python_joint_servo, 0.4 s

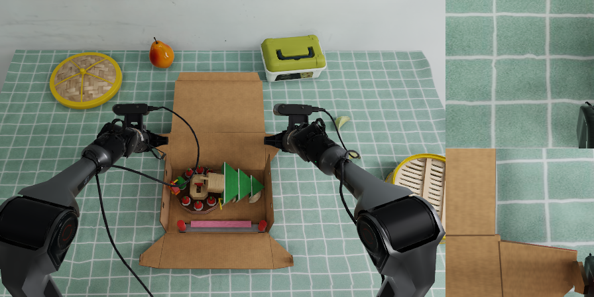R joints 18 111 -73 -18 29 34, 451 -182 53, 49 1 -87, -2 -100 -2, 0. L joints -14 110 -72 9 26 -21, 456 200 48, 48 -4 -88, -2 -100 4, 0. Camera 0 -3 851, 47 0 -88, 0 -100 0
right.servo_j([0.317, 1.943, -1.270, -0.320, 0.498, 0.588])
right.gripper.move(0.000)
left.servo_j([-0.249, 1.924, -1.257, 0.162, 0.461, -0.366])
left.gripper.move(0.000)

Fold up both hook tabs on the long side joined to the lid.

right.servo_j([0.332, 1.950, -1.291, -0.319, 0.518, 0.597])
left.servo_j([-0.276, 1.932, -1.279, 0.174, 0.477, -0.393])
